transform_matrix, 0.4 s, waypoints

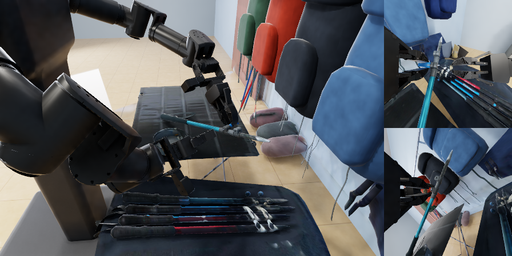R 497 -48 187, 82 57 -2, -42 58 -70, 13. L 579 7 194, 33 -69 -65, -38 53 -76, 18. Camera 384 -659 627, 7 83 -56, 100 -8 0
right matrix: 0.385 -0.424 0.820 0.497 -0.580 0.580 0.572 -0.048 -0.718 -0.696 -0.022 0.187; gripper: 0.013
left matrix: -0.863 -0.379 0.334 0.579 -0.498 0.530 -0.686 0.007 0.083 -0.759 -0.646 0.194; gripper: 0.018

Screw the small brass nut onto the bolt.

right matrix: 0.454 -0.391 0.801 0.513 -0.588 0.543 0.599 -0.047 -0.669 -0.743 0.017 0.188; gripper: 0.000
left matrix: -0.863 -0.379 0.335 0.580 -0.499 0.529 -0.687 0.007 0.083 -0.760 -0.645 0.195; gripper: 0.000
